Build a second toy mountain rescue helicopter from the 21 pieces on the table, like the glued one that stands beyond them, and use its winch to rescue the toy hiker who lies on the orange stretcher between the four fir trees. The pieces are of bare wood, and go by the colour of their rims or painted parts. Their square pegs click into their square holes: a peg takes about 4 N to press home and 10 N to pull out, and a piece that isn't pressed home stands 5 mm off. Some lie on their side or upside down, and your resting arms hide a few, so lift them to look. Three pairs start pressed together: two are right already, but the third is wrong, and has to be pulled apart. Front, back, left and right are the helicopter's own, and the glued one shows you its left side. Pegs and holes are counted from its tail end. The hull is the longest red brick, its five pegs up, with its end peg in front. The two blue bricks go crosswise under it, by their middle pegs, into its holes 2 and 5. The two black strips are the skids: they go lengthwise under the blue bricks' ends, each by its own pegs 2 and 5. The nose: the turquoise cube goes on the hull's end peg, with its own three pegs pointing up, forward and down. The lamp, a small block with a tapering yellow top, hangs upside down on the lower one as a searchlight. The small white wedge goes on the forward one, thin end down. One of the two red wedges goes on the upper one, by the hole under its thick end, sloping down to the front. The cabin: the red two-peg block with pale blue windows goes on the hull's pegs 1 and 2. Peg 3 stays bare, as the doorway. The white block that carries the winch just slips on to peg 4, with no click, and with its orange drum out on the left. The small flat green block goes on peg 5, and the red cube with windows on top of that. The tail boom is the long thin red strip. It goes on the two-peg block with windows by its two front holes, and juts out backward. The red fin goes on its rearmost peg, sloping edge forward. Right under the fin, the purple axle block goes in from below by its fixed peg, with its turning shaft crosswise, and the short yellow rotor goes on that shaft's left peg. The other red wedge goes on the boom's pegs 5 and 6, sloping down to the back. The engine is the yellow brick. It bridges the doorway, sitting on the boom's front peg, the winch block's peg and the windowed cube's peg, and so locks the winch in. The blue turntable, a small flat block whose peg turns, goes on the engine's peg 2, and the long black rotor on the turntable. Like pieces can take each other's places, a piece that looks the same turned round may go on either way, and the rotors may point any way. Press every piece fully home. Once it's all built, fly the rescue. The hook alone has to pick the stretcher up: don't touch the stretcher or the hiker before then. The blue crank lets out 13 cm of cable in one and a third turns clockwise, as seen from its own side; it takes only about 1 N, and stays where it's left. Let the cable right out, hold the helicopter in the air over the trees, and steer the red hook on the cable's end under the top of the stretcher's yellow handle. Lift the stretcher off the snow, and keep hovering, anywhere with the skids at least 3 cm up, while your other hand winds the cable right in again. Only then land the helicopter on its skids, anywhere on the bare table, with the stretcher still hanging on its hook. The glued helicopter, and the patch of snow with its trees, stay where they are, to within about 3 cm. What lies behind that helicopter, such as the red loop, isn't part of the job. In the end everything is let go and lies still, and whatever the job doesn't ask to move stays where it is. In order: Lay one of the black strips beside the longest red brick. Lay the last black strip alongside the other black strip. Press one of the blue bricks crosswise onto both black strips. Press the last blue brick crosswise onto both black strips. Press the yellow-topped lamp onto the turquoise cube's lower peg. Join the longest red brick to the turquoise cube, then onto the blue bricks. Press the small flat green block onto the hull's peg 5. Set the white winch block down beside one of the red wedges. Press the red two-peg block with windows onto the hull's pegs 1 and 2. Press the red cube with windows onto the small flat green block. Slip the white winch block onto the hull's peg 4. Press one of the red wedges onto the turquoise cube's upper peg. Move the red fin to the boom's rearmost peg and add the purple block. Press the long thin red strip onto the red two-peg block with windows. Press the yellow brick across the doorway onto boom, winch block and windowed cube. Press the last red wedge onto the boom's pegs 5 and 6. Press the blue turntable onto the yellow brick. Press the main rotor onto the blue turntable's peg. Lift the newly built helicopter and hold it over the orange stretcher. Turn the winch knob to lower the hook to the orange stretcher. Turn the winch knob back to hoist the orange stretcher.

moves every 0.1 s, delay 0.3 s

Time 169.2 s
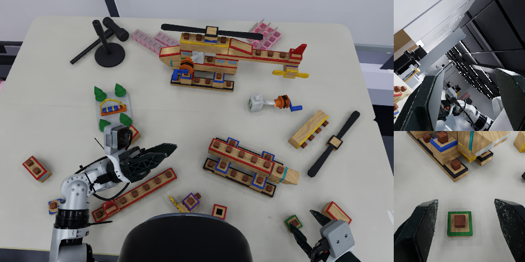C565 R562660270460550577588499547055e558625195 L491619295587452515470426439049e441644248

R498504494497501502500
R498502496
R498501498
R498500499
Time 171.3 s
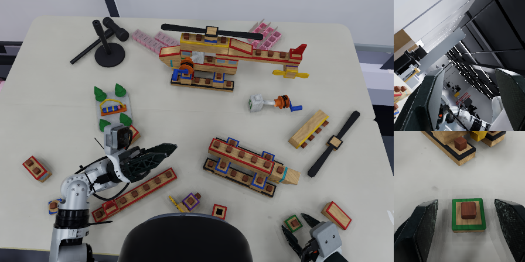C565 R560670269458551575588502547055e557629198 L491619295587452515470426439049e441644248

R500506501
R500504501
R500503501
R500502501
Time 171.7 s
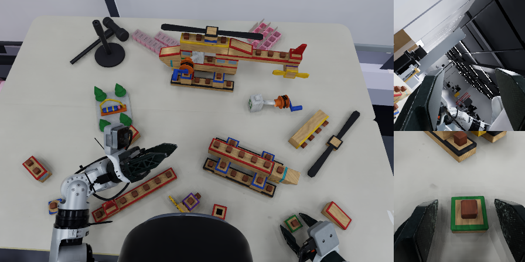C565 R560672270458551575588502547055e556631198 L491619295587452515470426439049e441644248

R501501501500499499460
R501501501500499499460
R500501501500499499460
R500500500500500499469
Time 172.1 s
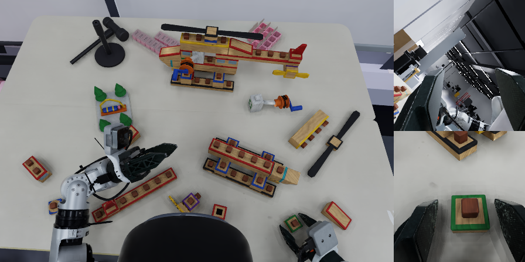C565 R559673270458551575588502547048e556631199 L491619295587452515470426439049e441644248

R500500500500500500469
R500500500500500500469
hold
hold
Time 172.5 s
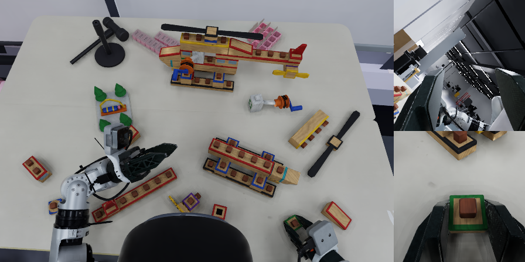C565 R560673270459552575588502548031e557631199 L491619295587452515470426439049e441644248

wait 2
R500494500
R499487501
R496474507500496500490
R492464514501492501490
R485458524501486501490
R480455531500482502490
R477457535500479502490
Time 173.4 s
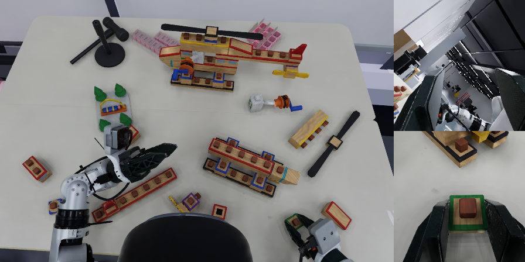C565 R559668271457552573587501550031e559629199 L491619295587452515470426439049e441644248

R477461533499479502490
R479471531498480503490
R482479529497482503490
R489490521497488503490
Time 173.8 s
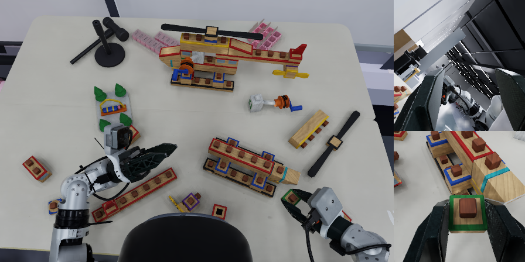C565 R553653283441552562572500569031e571626209 L491619295587452515470426439049e441644248

R491495517497490502490
R491497516498490501490
R491496517499490501490
R493497514499492501490
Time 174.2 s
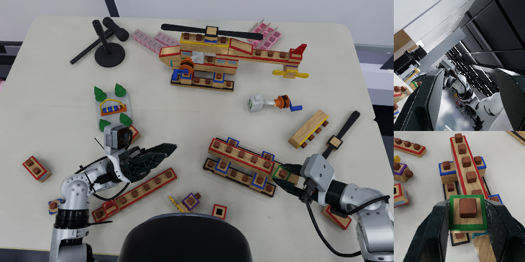C565 R546646292428551547556502583031e579624226 L491619295587452515470426439049e441644248

R496498511499494500490
R499501508500496499490
R500503506
R500504507502498500490
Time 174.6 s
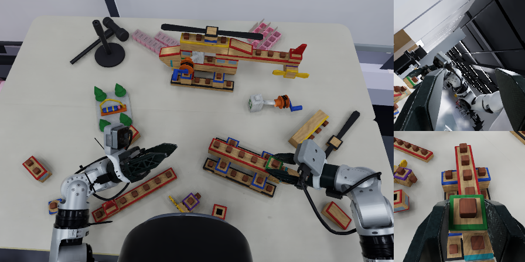C565 R543645297422551537546505589031e580624234 L491619295587452515470426439049e441644248

R499502508502498500490
R499502508502498500490
R500501506
R501498505
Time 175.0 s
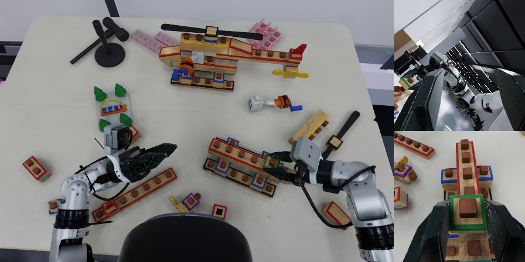C565 R542648299421552534542506590031e579624237 L491619295587452515470426439049e441644248

R501496505
R501494505
R501494505503500500490
R501494505503500500490
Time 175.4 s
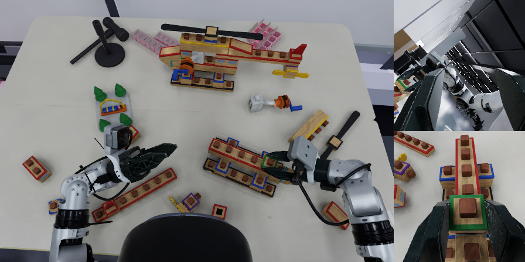C565 R542650299421552532541507591031e579625238 L491619295587452515470426439049e441644248

R501495504
R501496502
R501498501
hold
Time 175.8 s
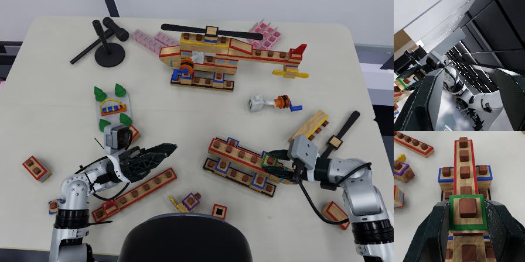C565 R542649300421551533541505591031e579625239 L491619295587452515470426439049e441644248

hold
hold
R499502499502500500490
R499504498503499500490
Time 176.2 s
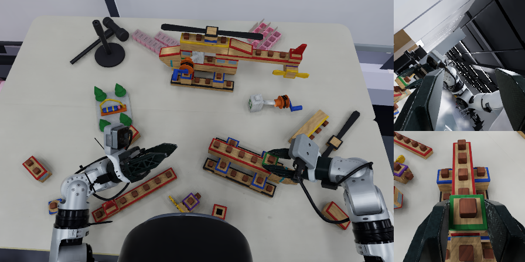C565 R542648300421551533541504591031e579625239 L491619295587452515470426439049e441644248

R498504499
R498502499
R499503499
R499503499
R499504499
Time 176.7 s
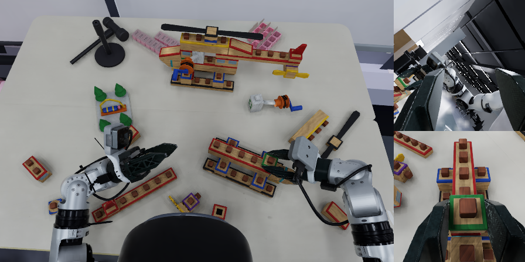C565 R542649300420550534540502591031e579626238 L491619295587452515470426439049e441644248

R500504499
R500504499
R499504499
R500505499
